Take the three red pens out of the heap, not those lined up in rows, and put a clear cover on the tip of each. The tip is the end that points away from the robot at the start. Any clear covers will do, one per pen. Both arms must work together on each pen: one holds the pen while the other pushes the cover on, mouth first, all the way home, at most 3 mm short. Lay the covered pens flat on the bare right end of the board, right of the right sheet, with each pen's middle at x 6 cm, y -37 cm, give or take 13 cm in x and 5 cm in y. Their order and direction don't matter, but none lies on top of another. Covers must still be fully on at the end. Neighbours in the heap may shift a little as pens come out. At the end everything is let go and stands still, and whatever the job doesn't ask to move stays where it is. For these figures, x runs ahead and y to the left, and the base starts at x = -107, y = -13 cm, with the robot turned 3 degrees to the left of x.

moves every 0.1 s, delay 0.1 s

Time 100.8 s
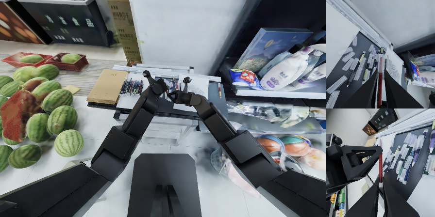C561 R506615336423541549561569538008e589600250 L502611351536550579572431510019e444605254

L494497505
L495497505
L496497505
L496498505
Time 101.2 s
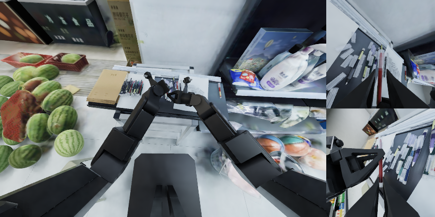C561 R506615336423541549561569538008e589600250 L503612350537550578572431510024e444605254

L496498505
L496496501
L495493497500500501500
R503500500500501499500 L496490491498501505500
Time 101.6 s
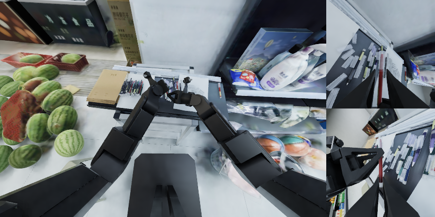C561 R506615336423541549561569538008e589600250 L502611351537551578571431511024e444605254

R507500500500502498500 L498488487498503510500
R517501500500504495500 L506489491498505512500
R525500498501505493500 L511490497498505513500
R535500497502506491500 L512494501498505512500
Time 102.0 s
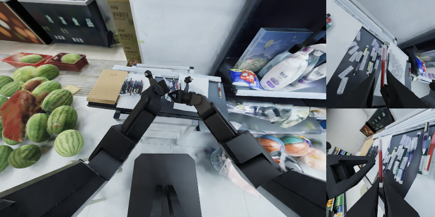C561 R509615337427544552565567536008e590600249 L502610346532560573580441513024e442603258

R542505494501507489500 L511499502497505511500
R534505492500506491500 L505504502497503510500
R533503493500506491500 L505504504498502510495
R536503494500506490500 L505505504497502511495
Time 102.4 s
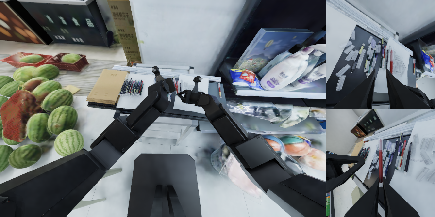C561 R522615338438551559576558529008e596598246 L507609346529567568587452511024e443599268

R539504494500506490500 L507504504497503510500
R541505494500507490500 L509503505498503510500
R539505493500507489500 L510504504497503510500
R537505493500507489500 L511504505497503509500
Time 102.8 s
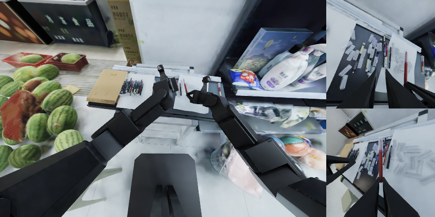C561 R536616338451558565585547521008e602596243 L510611346522574564593464510020e444594275

R538505494500507490500 L513502506498503509500
R539505494500507490500 L516503504498503509500
R539506494500507489500 L515503504498503509500
R539506493499506489500 L514504504497503509500
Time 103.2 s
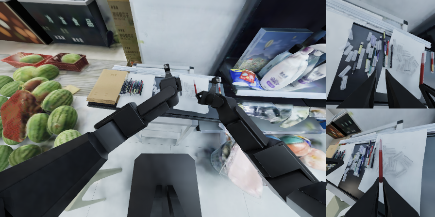C561 R551617338467563570593535512008e607593240 L513613347515579559597475508020e447589282

R538507493499506489500 L514505505497503510500
R539507494499507489500 L514505506498503509500
R539509494499507490500 L514508506498503509500
R540510494499507489500 L513511506497503509500
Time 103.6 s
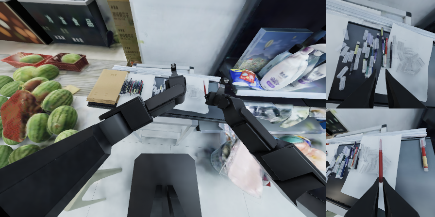C561 R564619338483567573597523503008e612590238 L518616348508583554599486505020e453584288

R542513494498508489500 L512511506498503510500
R539516495497507490500 L510510506499502507500
R535518495496506491500 L507509505500502505500e511491507
R531518494496505492500 L504508504499501503500e507493506
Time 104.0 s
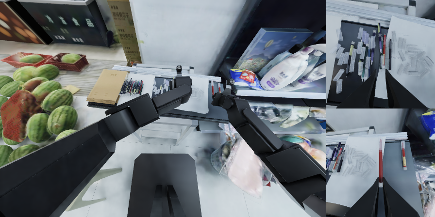C561 R576621338497568574599511494008e614588236 L521621350502586551600496502020e458581291

R526516494496504493500 L503504505500501504500
R522514494497503494500 L504502505
R519512494497503495500 L506501503
R515510494497502496500 L505499502
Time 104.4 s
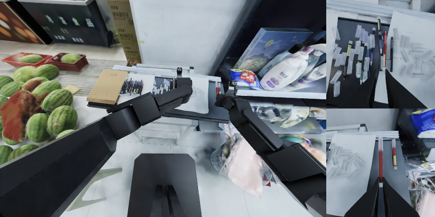C561 R583624338504569572599505489008e615587236 L521624351500587549600499502020e460580292

R512511495497501497500 L504500502
R512512495497501497500 L504501502
R513513495496502497500 L505502501
R512513496497501497500 L504502501500501501500
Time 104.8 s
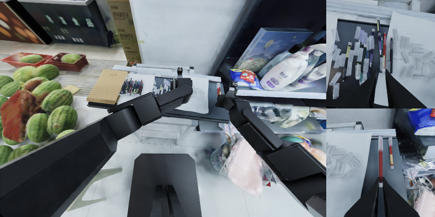C561 R585626338507570571599504487008e616587236 L522624351499586550600500501020e460580292

R510511497497501497500 L504502501e504495504
R509509496497501497500 L504501500
R506506497 L502498501
R505504497 L501495504
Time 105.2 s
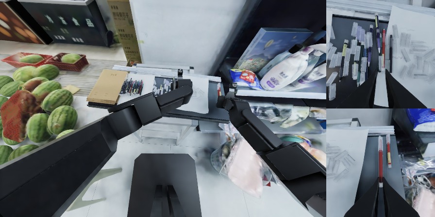C561 R587628337508571570599502486008e616587236 L522626351500588548600500501020e461580292

R505504497 L502495503
R505504497 L502495503
R505504497 L502496503
R505503498 L502497502
R504501498 L502498500
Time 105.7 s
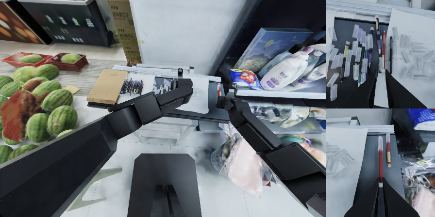C561 R587629337509572569599501486008e616587236 L522626351499587549600500501020e461579293

R502501499 L502498500
hold
hold
hold
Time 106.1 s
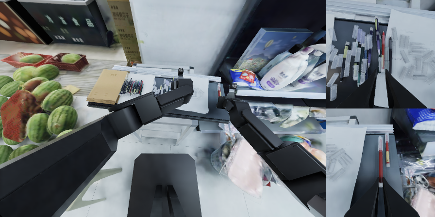C561 R588629337510572569599500486008e616586236 L523625351499587550600501500020e461579293

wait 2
R500502501 L501502503
R500504502498500501500 L501504506
R500508503496500501500 L501508507
R499508506496500501500 L500511508
R498507509496501502500 L499513506
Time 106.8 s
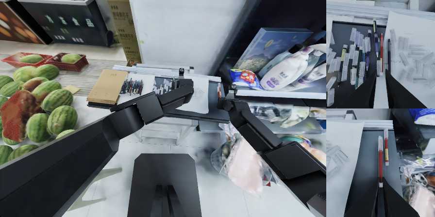C561 R589632337511574566599499486008e616586237 L524627354499586552600501499020e463579293

R497508508496501503500 L499515503498498499500
R494507507497500503500 L499513501498498499500
R492506505498500503500 L498511498497499499500
R491506502498500503500 L499510496497499499500
